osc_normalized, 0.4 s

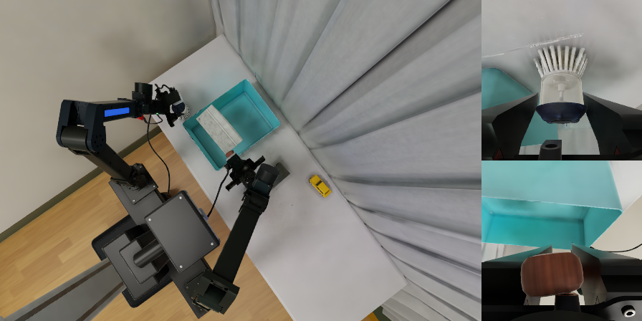R 365 90 176, -2 73 -69, -99 -9 -7, 22. L 292 440 54, 59 -11 -80, 20 98 1, 56. Camera 341 27 1003, 5 7 -100, 83 -56 0

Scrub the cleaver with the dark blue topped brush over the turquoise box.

[0.000, 0.000, 0.000, 0.000, 0.000, 0.000, 0.75, 0.011, 0.000, 0.162, -0.002, -0.002, -0.002, 0.64]
